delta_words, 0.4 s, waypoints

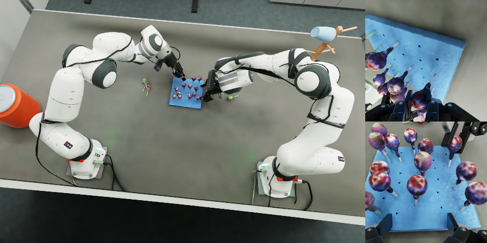R 132 1185 624, -67 74 11, 16 -1 99, 84. L 27 1136 699, 59 66 -46, 11 49 86, 25. Camera 1206, 2 94 34, 100 -2 0

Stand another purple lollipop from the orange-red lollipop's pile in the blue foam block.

R right 4 down 19 near 5 tipnear 1 tipright 1 open 1 L right 2 down 7 near 1 ccw 1 tipleft 1 close 21
